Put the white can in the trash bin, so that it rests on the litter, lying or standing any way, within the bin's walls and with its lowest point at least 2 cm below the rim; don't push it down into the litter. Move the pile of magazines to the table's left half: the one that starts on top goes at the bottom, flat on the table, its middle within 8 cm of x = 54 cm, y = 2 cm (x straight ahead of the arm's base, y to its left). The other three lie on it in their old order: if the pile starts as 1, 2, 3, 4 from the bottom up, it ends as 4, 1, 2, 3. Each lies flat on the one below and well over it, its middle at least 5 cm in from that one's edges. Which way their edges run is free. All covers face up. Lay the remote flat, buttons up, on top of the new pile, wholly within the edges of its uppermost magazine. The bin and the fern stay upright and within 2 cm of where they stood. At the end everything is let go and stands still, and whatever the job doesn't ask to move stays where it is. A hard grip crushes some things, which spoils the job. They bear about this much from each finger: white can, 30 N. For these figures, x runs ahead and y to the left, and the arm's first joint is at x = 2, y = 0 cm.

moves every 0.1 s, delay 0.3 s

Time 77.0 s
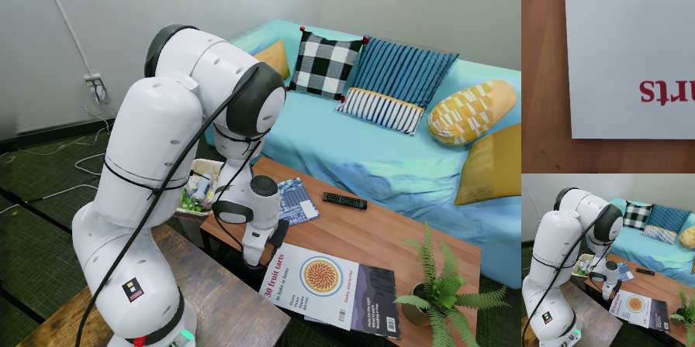C546 R503714363499600501463500407082e487549345

R503509497499497499500
R503506497499497498500
R503504497499497498500
R503502497499497498500
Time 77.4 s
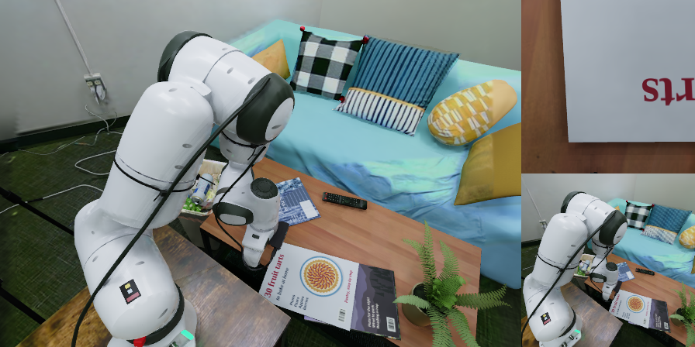C546 R503717363499600500462500407082e490552346

R503502497500497499500
R503501497500497499500
R503502497500497499500
R502502497
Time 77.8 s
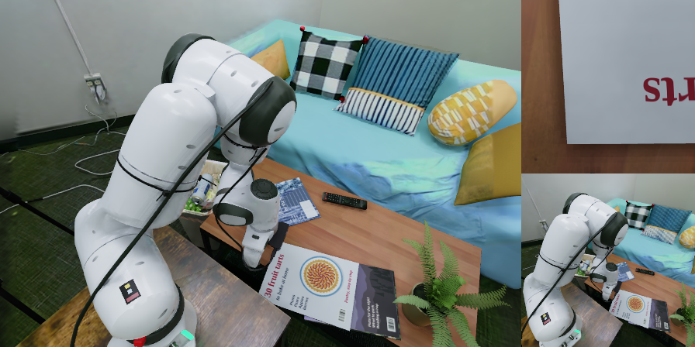C546 R503718363499600500463500407082e491553346

R501501498
hold
hold
hold
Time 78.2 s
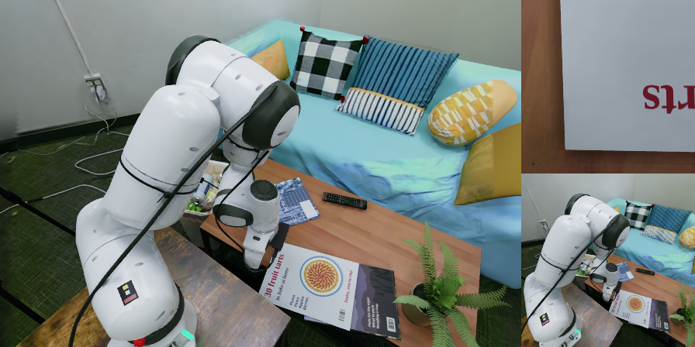C546 R504718362500600500465500406082e492553346

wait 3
R500501500
R500503500
R500505500
R499507500
R499508500
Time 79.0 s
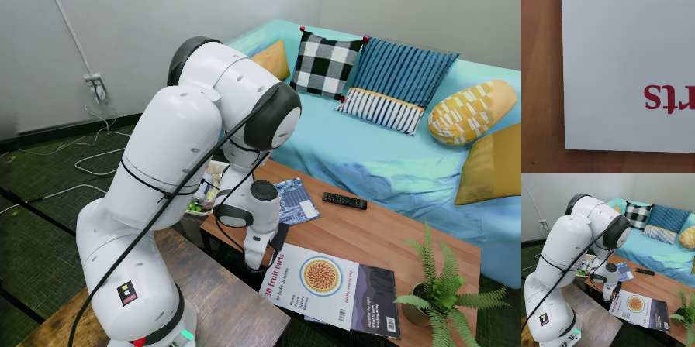C546 R504718363500600500465500406082e493554345

R499509500
R499509500
R500509500
R499509500
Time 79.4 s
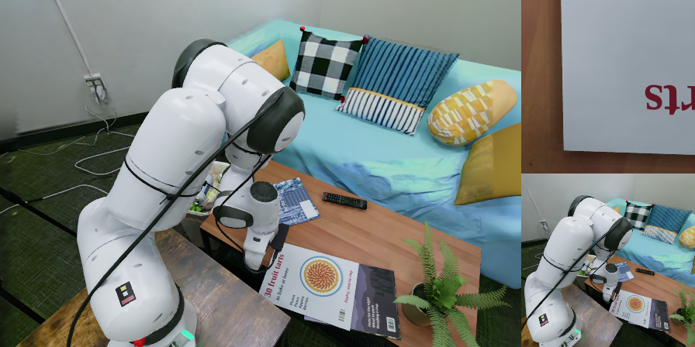C546 R504719362500600500466500406082e494555345

R499509499
R500500500500500500500
hold
hold
